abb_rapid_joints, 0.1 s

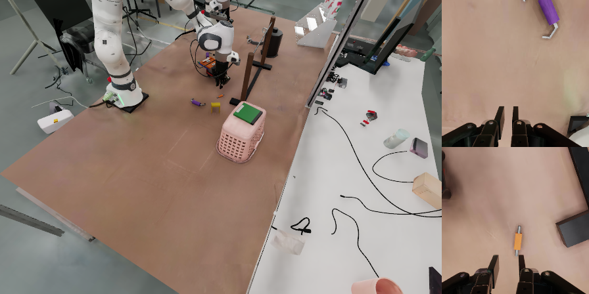R joints 44 19 -8 -127 2 143 -36, 438 -211 81, -2 -5 -100, 95 -32 -1, 30. L joints -34 -16 -21 -153 6 126 33, 233 276 172, 0 27 -96, -100 0 0, 14. Camera 861 -1149 871, -22 54 -81, 89 44 6
T_ROB_R: MoveAbsJ [44.4,19.3,-8.4,-126.7,1.5,142.7,-35.7], vmax, fine, tool0;
T_ROB_R: g_MoveTo 29.7;
T_ROB_L: MoveAbsJ [-33.6,-15.6,-21.3,-153.3,5.7,125.6,33.1], vmax, fine, tool0;
T_ROB_L: g_MoveTo 14.1;

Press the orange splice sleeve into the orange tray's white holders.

T_ROB_R: MoveAbsJ [43.6,20.4,-8.5,-126.8,3.5,145.0,-35.1], vmax, fine, tool0;
T_ROB_L: g_MoveTo 14.0;
